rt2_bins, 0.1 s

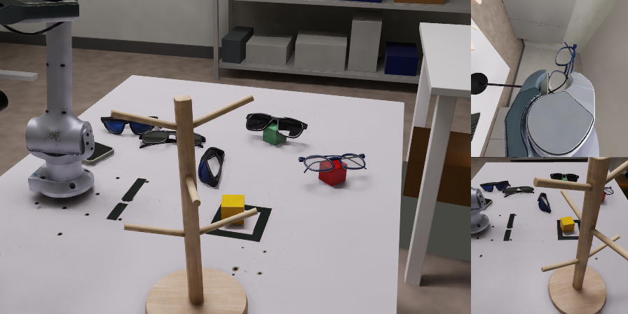R 219 -324 471, 83 -55 2, 5 12 99, 48. Camera 547 -857 594, -20 86 -48, 97 23 0

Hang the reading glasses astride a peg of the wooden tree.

0 131 125 124 129 130 130 163
